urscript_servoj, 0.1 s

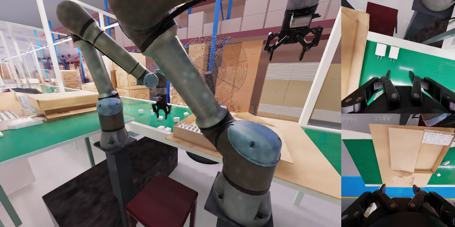R joints 44 -127 111 -95 -71 -42, 369 -370 422, 47 -1 -88, 0 100 -1, 87. L joints 54 -102 143 -132 -90 -48, 328 229 66, 0 0 -100, -21 98 1, 60. Camera -347 -287 380, 79 52 -32, 55 -84 -1
servoj([0.7697, -2.2214, 1.9357, -1.6578, -1.2422, -0.7252]) # right
rq_move(2) # right
servoj([0.9382, -1.7757, 2.4885, -2.2955, -1.5743, -0.8336]) # left
rq_move(80) # left

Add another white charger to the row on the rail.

rq_move(0) # right
servoj([1.1543, -1.5958, 2.3763, -2.3635, -1.5749, -0.6959]) # left
rq_move(81) # left
